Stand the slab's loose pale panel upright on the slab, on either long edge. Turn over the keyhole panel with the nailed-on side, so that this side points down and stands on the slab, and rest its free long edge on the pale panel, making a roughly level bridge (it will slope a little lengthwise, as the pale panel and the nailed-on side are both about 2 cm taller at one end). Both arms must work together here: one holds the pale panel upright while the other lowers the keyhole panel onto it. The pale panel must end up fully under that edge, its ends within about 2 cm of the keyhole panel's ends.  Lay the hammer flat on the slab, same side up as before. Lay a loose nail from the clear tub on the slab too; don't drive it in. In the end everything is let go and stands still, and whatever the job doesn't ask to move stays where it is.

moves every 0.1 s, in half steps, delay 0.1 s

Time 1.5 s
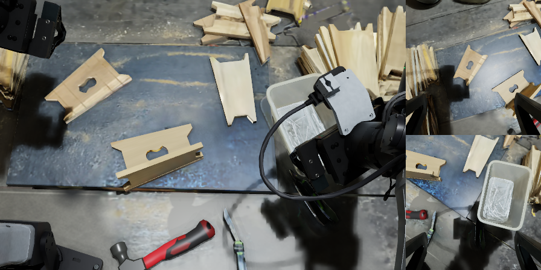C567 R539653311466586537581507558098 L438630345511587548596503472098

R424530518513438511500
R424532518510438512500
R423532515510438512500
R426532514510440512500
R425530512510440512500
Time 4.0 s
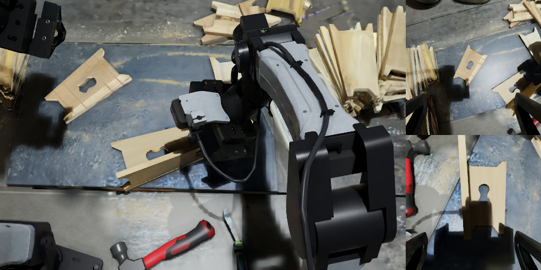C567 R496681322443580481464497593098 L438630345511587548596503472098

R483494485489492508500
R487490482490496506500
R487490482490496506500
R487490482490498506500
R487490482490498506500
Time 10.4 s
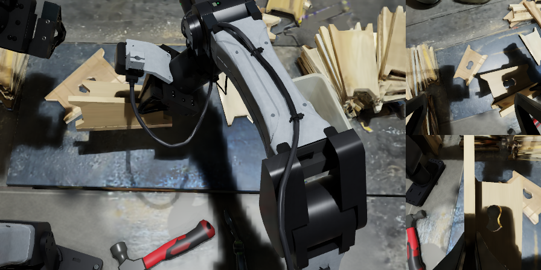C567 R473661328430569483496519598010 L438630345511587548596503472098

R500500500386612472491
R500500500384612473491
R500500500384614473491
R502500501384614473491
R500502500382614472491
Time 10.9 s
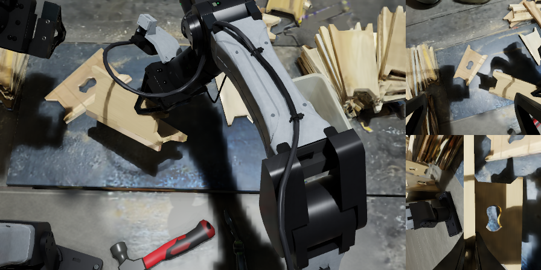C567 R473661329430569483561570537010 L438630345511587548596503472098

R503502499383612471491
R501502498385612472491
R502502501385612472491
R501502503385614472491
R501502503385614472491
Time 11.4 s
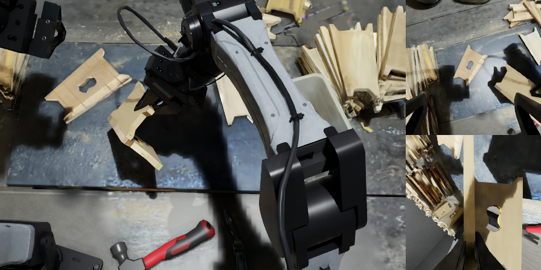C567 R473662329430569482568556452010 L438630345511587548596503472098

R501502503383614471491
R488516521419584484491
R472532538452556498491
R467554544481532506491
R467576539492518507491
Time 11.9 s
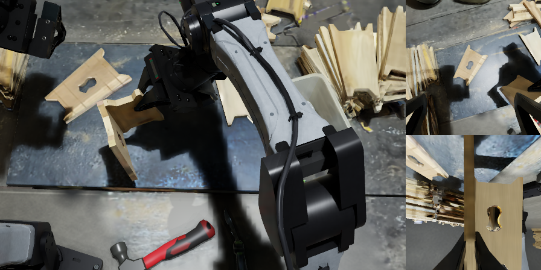C567 R472662331427567484531511406010 L438630345511587548596503472098

R477580524498508504491
R483570516
R490550511
R492538507
R493528505
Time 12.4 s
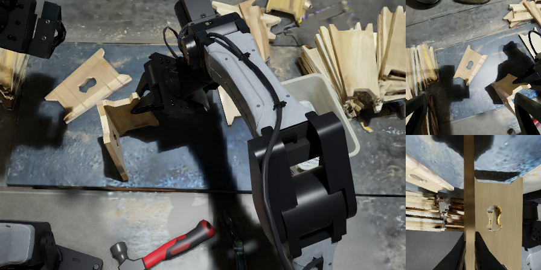C567 R469674335425564486525509404010 L438630345511587548596503472098

R495524502
R496522498
R497522496
R498522495499500497531 L522516504498496499500
R498522495499500497531 L543534508498492499500
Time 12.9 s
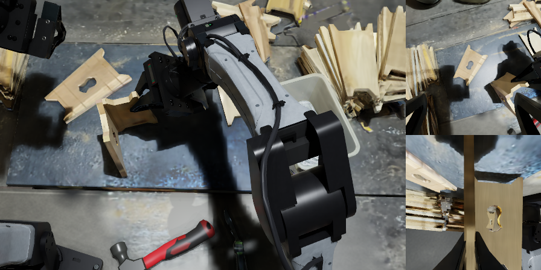C567 R469674336424564487525511404013 L438630345511587547596503472098

R519500498499500497524 L560548514496490498500
R542478505 L564548519499484497500
R564462510504500496500 L559540525504478497500
R581450513512498495500 L559542529504476497500
R591456510523494489500 L558546531503476499500
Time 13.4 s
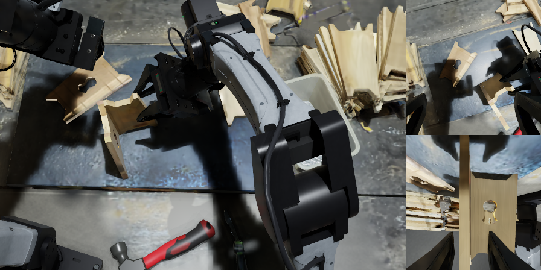C567 R474673336424563487525510404040 L452640345511590543596501473098

R594460500533488487500 L559550534501476498500
R597462494542484483500 L560552532501476498500
R600462492548482479500 L561550530501476498500
R605470492550482476500 L562550529501476498500
R606478493550482476500 L564550529503476499500
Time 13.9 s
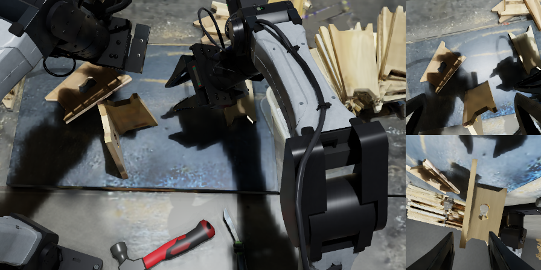C567 R488668337427568494530525408040 L464650348507591541598501480098

R606482493551482474500 L563554527501476498500
R606482494551482474500 L563554527500476500500
R605480496553480475500 L561554526500476500500
R604478498553480475500 L562554524500478500500
R604478498554480473500 L565546526503478499500
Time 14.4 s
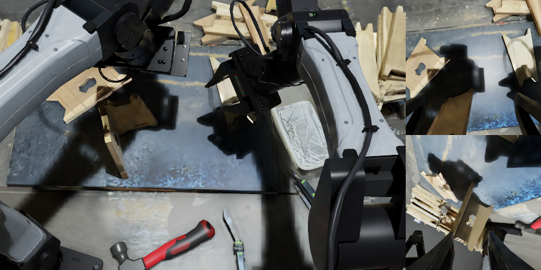C567 R505666337433574507540544420040 L477661351503593538599502489098

R603478500554480473500 L567540527505478498500
R602476502554480473500 L570538530506480496500
R602476502555480471500 L568540529504480496500
R602478502555480471500 L567542527504480497500
R601478499555480471500 L570542526503480499500
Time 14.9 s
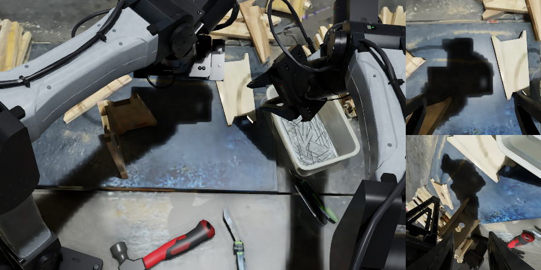C567 R523664336438576521550559437040 L491672354500594535600501498098

R600476501555480471500 L569544523503480499500
R598474500555480471500 L569546523503480499500
R569476501543482477500 L543530517502484501500
R560476501539482479500 L537528516502484501500
R554474500538484481500 L533524514504486502500
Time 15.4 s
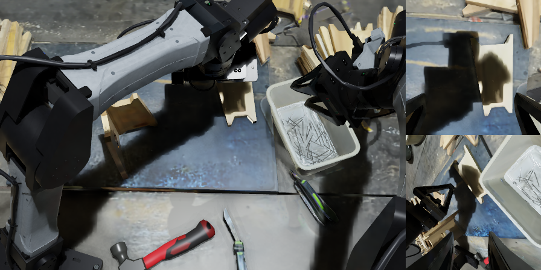C567 R540662336444575536561566457040 L504681357498594534600500505098

R552474499538484483500 L536528513503486504500
R544476497529490486500 L524526505500490504500
R525476499522492487500 L519526503499490506500
R512478499516494490500 L512520504499492506500
R508478497513496491500 L515518505500492504500
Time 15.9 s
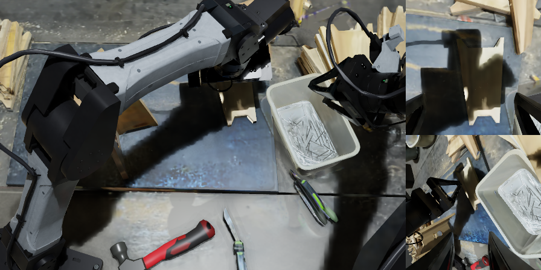C567 R546661337445572541566568469040 L510685359497594534599499510098

R508478497511496492500 L513520502499494506500
R509480496511498492500 L509522500499494506500
R508482497510498494500 L509520500499494506500
R508488497505500494500 L507520499498494508500
R507498499 L509518500499494506500
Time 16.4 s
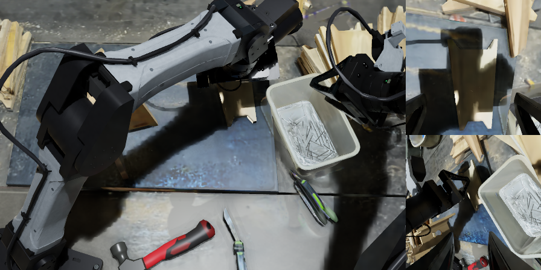C567 R547659336446572544569568474040 L513688360497594533599498513098

R504504500 L504516497500494509500
R504506500 L497514496500496509500
R504506500 L495512497500496509500
R504506500 L494510499501496507500
R502504501 L494510499501496507500
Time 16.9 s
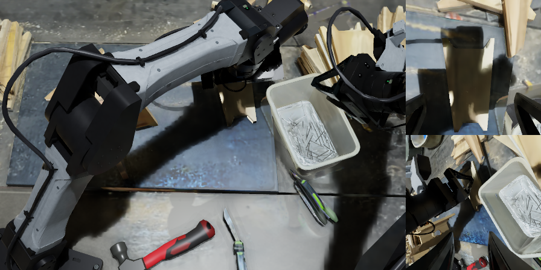C567 R547658336447572545569568475040 L515689360497594533599498514098

R502504501 L494510499501498507500
L495508497501498507500
L496506498
hold
hold
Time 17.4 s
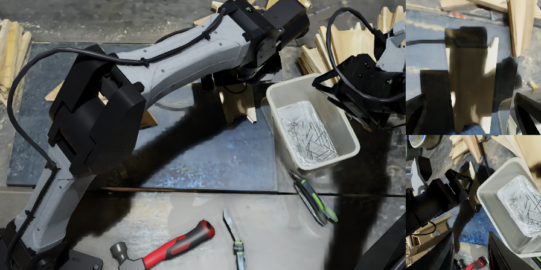C567 R547658336447572545570567474040 L514690360494594533599502515098

hold
hold
hold
L499520506498500499490
L498536513498500499490
L498550517498502499495
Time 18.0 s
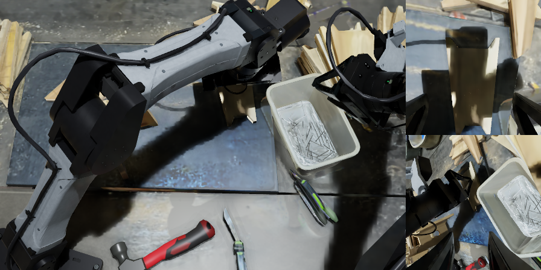C567 R547658336447572545570567474040 L514690360493594533599502515091

L498548513
L494546513
L494538513
L494534513
L495534511
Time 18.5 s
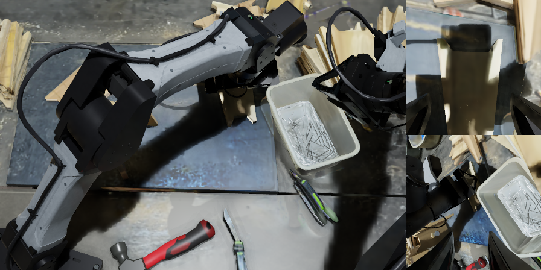C567 R547658336447572544570567474040 L515696362493594534599502515089

L494534508
L495534506
L493534505
L493532505
L492526503
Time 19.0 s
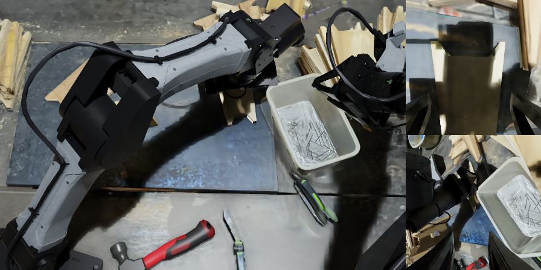C567 R547659336447573544570567473040 L515700363493594534599501515089

L492522503
L493518501
L493516501
L491518500
L492518498
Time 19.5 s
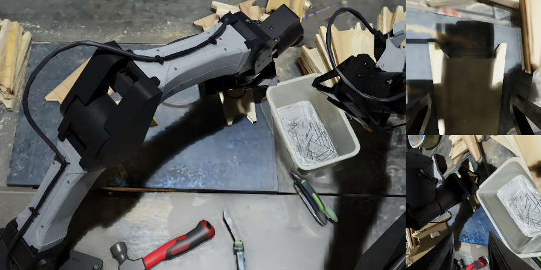C567 R547659336447573544570567473040 L515701364494594534599501515089

L494516499
L499510497
L504504497
L504500497
hold
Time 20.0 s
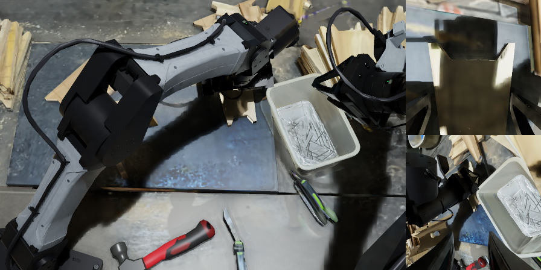C567 R547659336447573544570567473040 L514703364494594533599502514089

hold
hold
L501500498500500500472
L501500498500500500472
L499500497500500500485
L499500497500500500489
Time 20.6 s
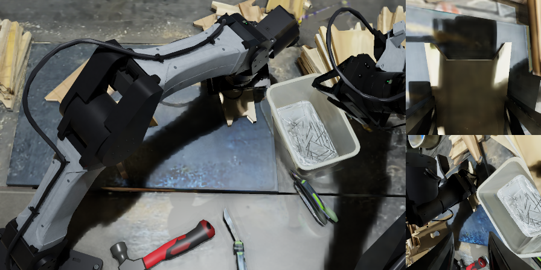C567 R547659336447573544570567473040 L514703364494594533599501514073

L499500497500500500489
L499500497500500500489
L491470500504504502490
L486440502507510504490
L480416504511514505490
L471396510518524509490
L462378522530534508490
L454372529536540509490
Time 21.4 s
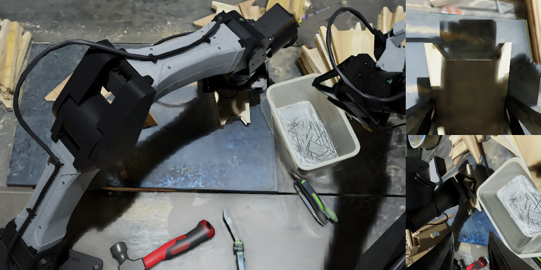C567 R547659336447572544570567474040 L511698362493594533600505505073

L454374539540542509490
L459376547545544509490
L461380547545544509490
L463380544545546509490
L466376546545546509490
